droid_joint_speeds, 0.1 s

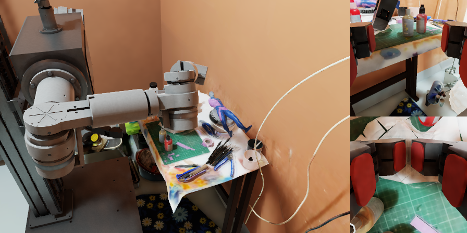R joints -7 98 151 57 -72 39 -18, 418 87 25, 9 41 -91, 97 -23 -1, 12. L joints 98 59 28 -82 107 94 -122, 185 111 61, 85 -52 -9, -53 -85 -4, 106. Camera 139 -895 884, 22 75 -62, 96 -27 0

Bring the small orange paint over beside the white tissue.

[-0.05, -0.02, 0.03, -0.10, 0.11, 0.04, -0.24, 0.91, 0.00, 0.00, 0.00, 0.00, 0.00, 0.00, 0.00, 0.00]
